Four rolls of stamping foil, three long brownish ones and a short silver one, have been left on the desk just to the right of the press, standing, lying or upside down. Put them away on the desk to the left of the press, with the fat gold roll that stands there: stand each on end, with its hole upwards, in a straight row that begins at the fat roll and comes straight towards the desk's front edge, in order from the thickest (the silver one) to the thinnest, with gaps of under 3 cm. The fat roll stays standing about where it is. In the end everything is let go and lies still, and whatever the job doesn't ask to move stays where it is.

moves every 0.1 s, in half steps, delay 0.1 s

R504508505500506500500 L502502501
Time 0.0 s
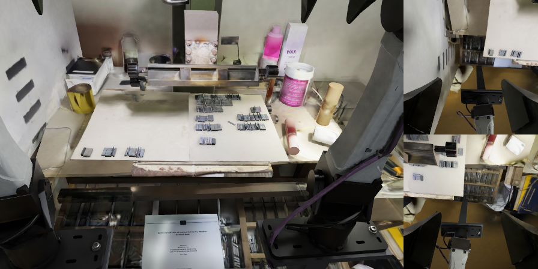C537 R560535390492589544599502514087 L424534376494590543600503509087

R509516509499510502500 L503504504504502500500
R518532517500522504500 L505510507507504499500
R526542523502532505500 L507512508512504500500
R536550531501544507500 L512504511518508501500
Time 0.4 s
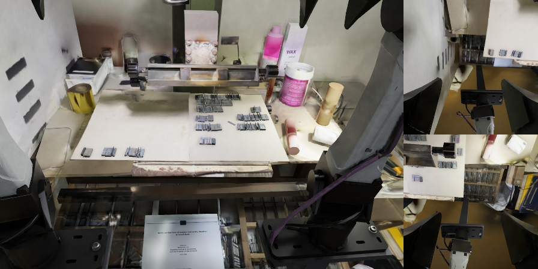C537 R560539391493590542599503511087 L423537377494591542600502509087

R542548536503550506500 L516498513525510500500
R546546541506556506500 L518494517526512498500
R547552544503558506500 L521494520526514498500
R549556545501560507500 L522492523526516498500
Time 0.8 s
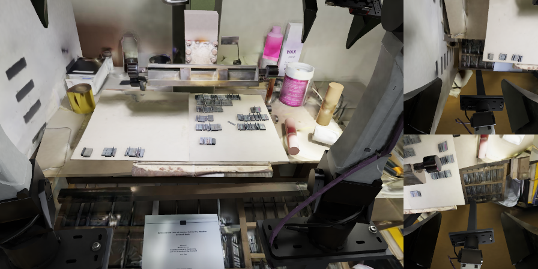C537 R566548395499591542599506489087 L424539377495588547600502508087

R550558546501560507500 L524492522526518498500
R550558541498560508500 L527488522526520498500
R550556538498560508500 L528486520526520498500
R550556538498560508500 L528484520526522498500
